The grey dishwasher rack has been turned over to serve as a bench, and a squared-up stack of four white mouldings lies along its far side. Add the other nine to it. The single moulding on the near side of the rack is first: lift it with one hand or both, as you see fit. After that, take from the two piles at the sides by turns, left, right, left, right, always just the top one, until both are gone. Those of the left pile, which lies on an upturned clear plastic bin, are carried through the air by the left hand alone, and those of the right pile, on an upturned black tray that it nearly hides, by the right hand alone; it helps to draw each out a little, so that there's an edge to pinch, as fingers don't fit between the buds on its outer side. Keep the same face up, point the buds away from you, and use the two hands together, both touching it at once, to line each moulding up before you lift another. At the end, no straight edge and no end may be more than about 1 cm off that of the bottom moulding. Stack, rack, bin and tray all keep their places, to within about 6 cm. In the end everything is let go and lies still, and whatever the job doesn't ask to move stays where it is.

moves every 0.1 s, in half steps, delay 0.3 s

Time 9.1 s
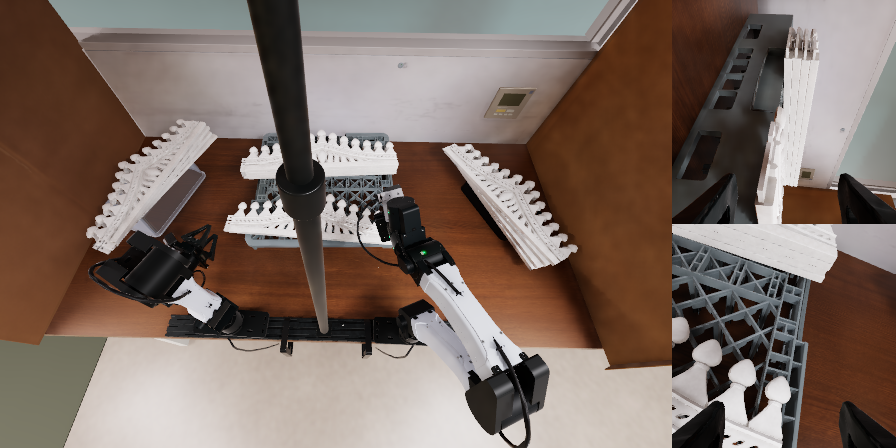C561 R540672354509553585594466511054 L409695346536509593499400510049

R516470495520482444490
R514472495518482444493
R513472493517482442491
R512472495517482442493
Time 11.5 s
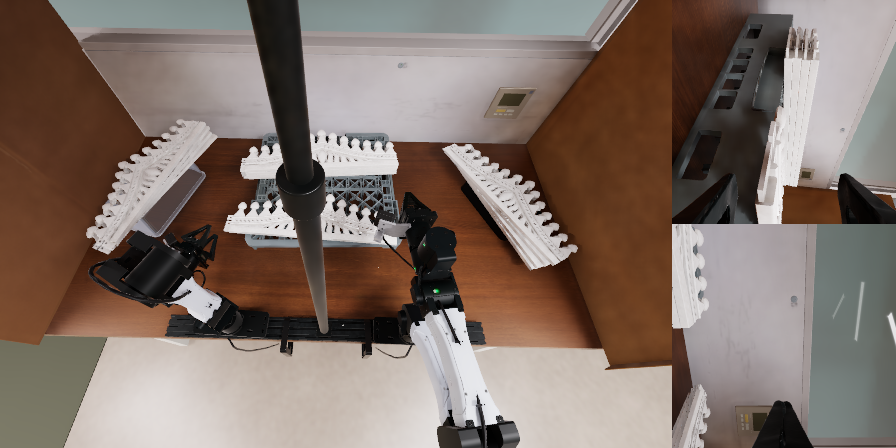C561 R546651351492495600503400495000 L409695346536509593499401510049

hold
L517500507502510500500
L535502513502518500500
L556506518502526498500
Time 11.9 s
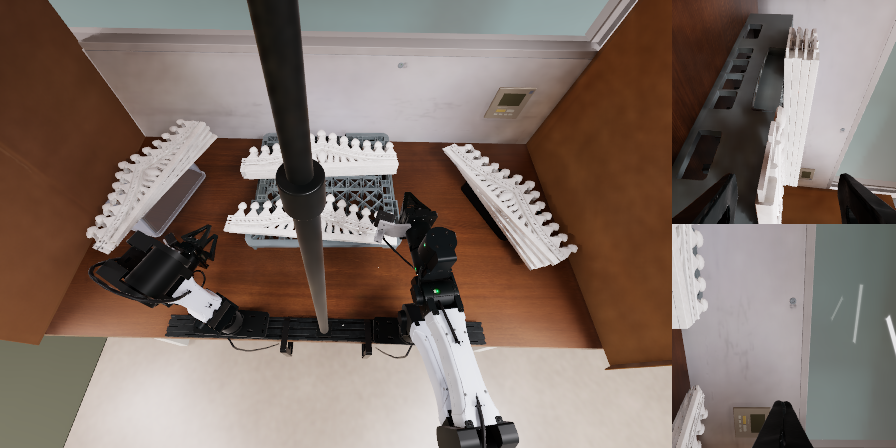C561 R546650351492495599502400495000 L409695346536509593499401510049

L570512518500532494500
L575518512497534488500
L575518508495534488500
L566516503495530488500
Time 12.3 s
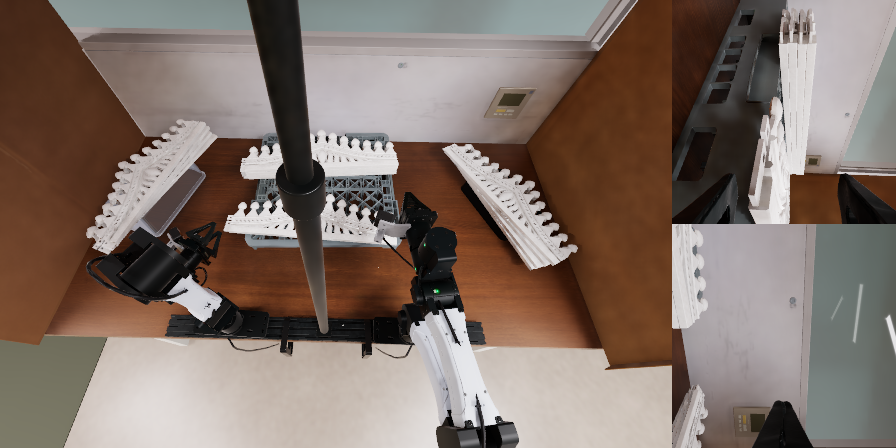C561 R546650351492495600502400495000 L413695349544507590505400506049

L558512499497526492500
L546510498497520492500
L540510497497518492500
L528508496495512490500
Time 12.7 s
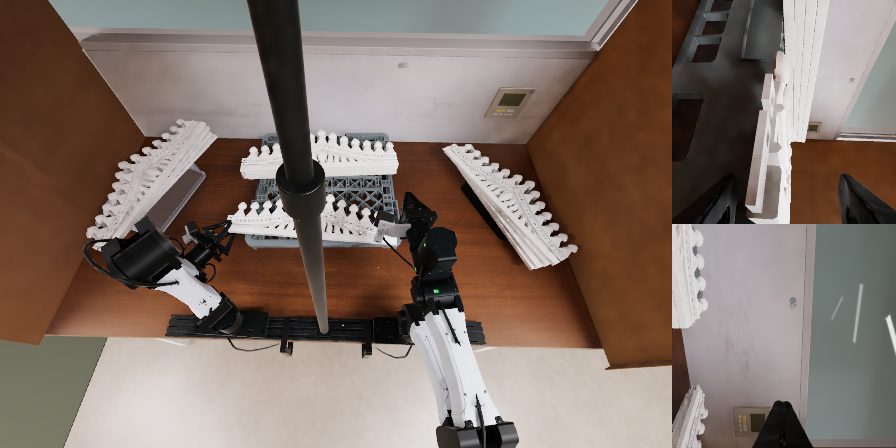C561 R546650351492495600502400495000 L423697351557507582504400505049

L520508494495508490500
L514506495495506492460
L514508495493508491460
L514506495493508493473
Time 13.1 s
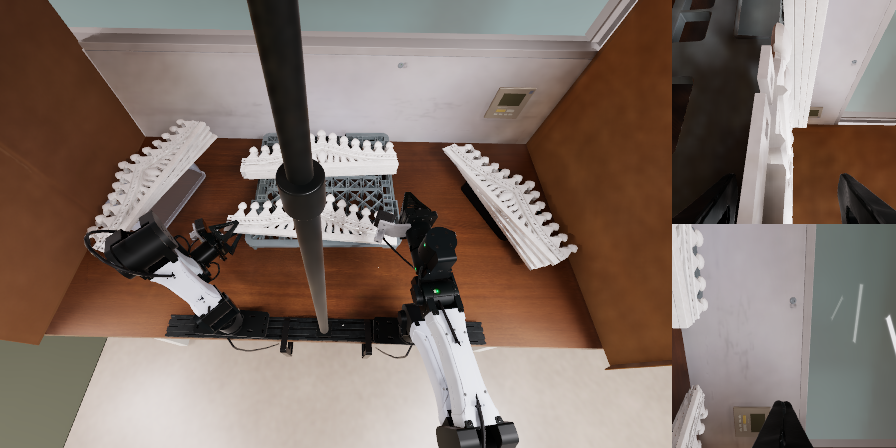C561 R546650351492495600502400495000 L427697351562506578506400503049

L514504495496508494488
L512498497502506500488
L512498497502506500488
L508484495498504494490
